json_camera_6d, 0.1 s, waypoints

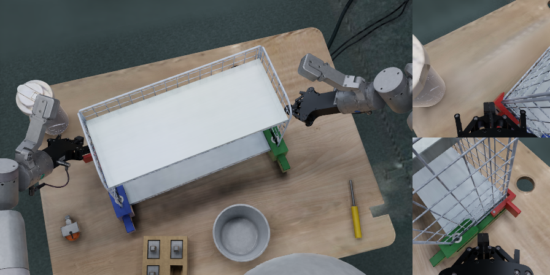R 194 -64 1179, -71 10 70, 28 -87 41, 0. L -293 9 1173, 34 -32 89, 93 25 -26, 0. Camera 1217, 0 -31 -95
{"right": {"position": [0.194, -0.064, 1.179], "rotation": [-0.646, -0.489, -0.586, 0.281, -0.866, 0.413], "gripper": 0.000}, "left": {"position": [-0.293, 0.009, 1.173], "rotation": [0.139, -0.914, -0.381, 0.931, 0.251, -0.264], "gripper": 0.000}}

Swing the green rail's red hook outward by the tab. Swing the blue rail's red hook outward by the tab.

{"right": {"position": [0.186, -0.083, 1.188], "rotation": [-0.646, -0.480, -0.594, 0.271, -0.871, 0.409], "gripper": 0.000}, "left": {"position": [-0.293, 0.008, 1.173], "rotation": [0.136, -0.911, -0.390, 0.933, 0.250, -0.258], "gripper": 0.000}}
